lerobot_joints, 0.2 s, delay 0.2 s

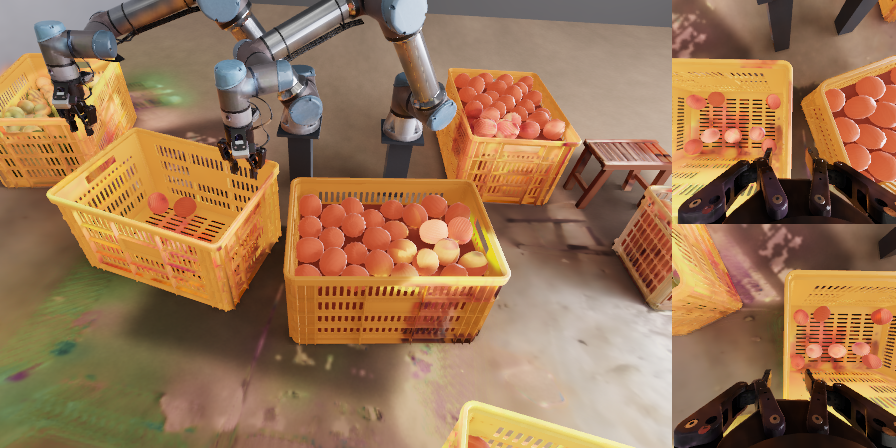R joints 14 -57 76 -113 -84 -59, 330 -858 432, 12 -3 -99, 27 96 0, 56. L joints 33 -59 79 -109 -90 -40, 488 -297 432, -1 0 -100, 27 96 0, 56. Camera 1460 4 1199, -72 -2 -70, -6 100 3
{"right_j1.pos": 13.9, "right_j2.pos": -56.6, "right_j3.pos": 76.5, "right_j4.pos": -113.0, "right_j5.pos": -84.3, "right_j6.pos": -59.5, "right_grip.pos": 64, "left_j1.pos": 33.5, "left_j2.pos": -59.2, "left_j3.pos": 79.1, "left_j4.pos": -109.2, "left_j5.pos": -90.2, "left_j6.pos": -40.3, "left_grip.pos": 63}

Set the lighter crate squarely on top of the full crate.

{"right_j1.pos": 13.9, "right_j2.pos": -52.8, "right_j3.pos": 81.6, "right_j4.pos": -121.8, "right_j5.pos": -84.3, "right_j6.pos": -59.5, "right_grip.pos": 63, "left_j1.pos": 33.6, "left_j2.pos": -55.0, "left_j3.pos": 83.9, "left_j4.pos": -118.1, "left_j5.pos": -90.2, "left_j6.pos": -40.2, "left_grip.pos": 64}
